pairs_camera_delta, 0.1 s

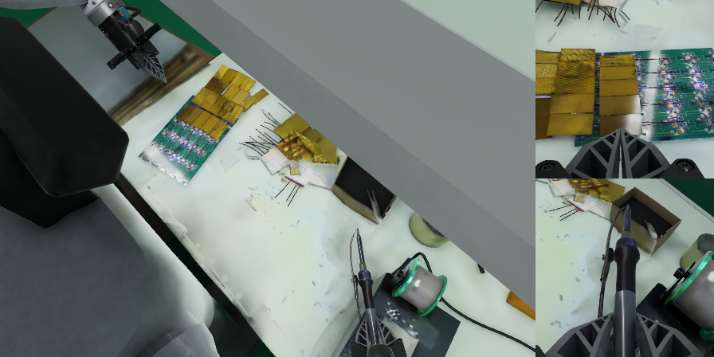R 157 219 515, 13 -42 90, 97 -15 -20, 14. L -241 -226 781, 55 66 51, -57 74 -36, 0. Camera 706, 0 -43 -90

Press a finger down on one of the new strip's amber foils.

R: position x=+17 y=-15 z=-10 rotation rx=-1.6 ry=+0.8 rz=-5.3 grip=-14 | L: position x=+0 y=+0 z=+0 rotation rx=+0.1 ry=+0.0 rz=-0.1
